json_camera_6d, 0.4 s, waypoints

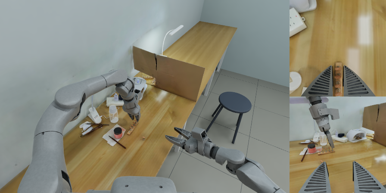R 150 203 947, -66 -19 73, 72 -44 54, 69. L -60 145 1108, 10 59 80, 89 31 -34, 27. Camera 878, 2 -76 -64
{"right": {"position": [0.150, 0.203, 0.947], "rotation": [-0.219, -0.880, -0.422, 0.721, -0.437, 0.537], "gripper": 0.069}, "left": {"position": [-0.060, 0.145, 1.108], "rotation": [0.451, -0.743, 0.495, 0.887, 0.311, -0.343], "gripper": 0.027}}

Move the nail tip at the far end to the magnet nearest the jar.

{"right": {"position": [0.150, 0.203, 0.947], "rotation": [-0.220, -0.880, -0.422, 0.720, -0.438, 0.538], "gripper": 0.070}, "left": {"position": [-0.059, 0.155, 1.116], "rotation": [0.450, -0.743, 0.495, 0.887, 0.310, -0.342], "gripper": 0.028}}
